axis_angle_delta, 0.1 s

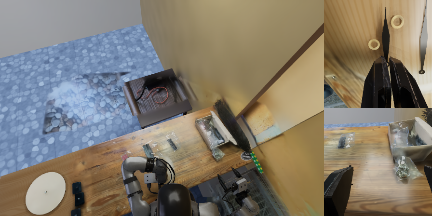R 169 -282 128, 89 38 -25, 38 -92 -5, 80. L 154 54 19, 2 1 -100, 100 6 2, 5. Camera 56 47 1041, 48 0 -88, -1 -100 0

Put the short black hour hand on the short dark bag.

right position: 0.0 0.0 0.0; rotation: -0.18 -0.55 0.82 0.1
left position: -0.3 0.1 2.5; rotation: 0.43 0.88 -0.20 0.9; gripper: 0.0
